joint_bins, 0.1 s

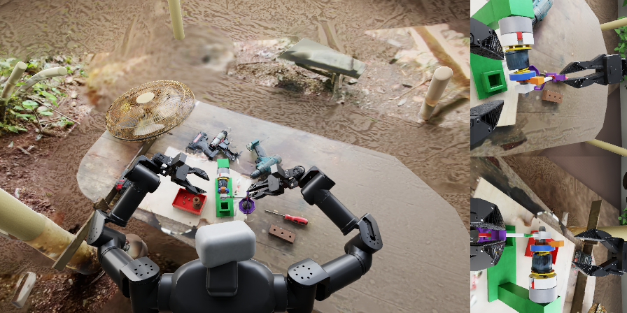R joints -61 -62 60 -105 -46 22 61, 442 -104 198, -3 82 -57, 100 4 0, 14. L joints -54 47 -41 -96 26 29 -81, 469 89 218, -14 -81 -57, -98 17 0, 58. Camera -123 -17 1357, 55 -2 -83, 0 -100 2

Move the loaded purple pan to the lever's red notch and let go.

129 128 128 128 128 126 128 0 128 128 128 128 128 128 128 162
